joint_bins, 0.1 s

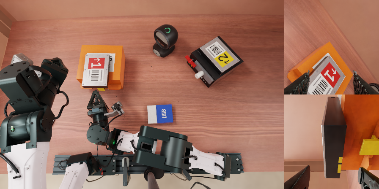R joints 77 137 74 63 64 90, 273 220 126, 98 20 -1, -1 -2 -100, 54. L joints 9 55 58 -34 -1 -45, 312 306 307, 84 15 -52, 49 -63 61, 52. Camera 58 28 787, 31 1 -95, -1 -100 -2

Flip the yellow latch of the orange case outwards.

128 128 128 128 127 128 149 128 128 128 128 128 128 140
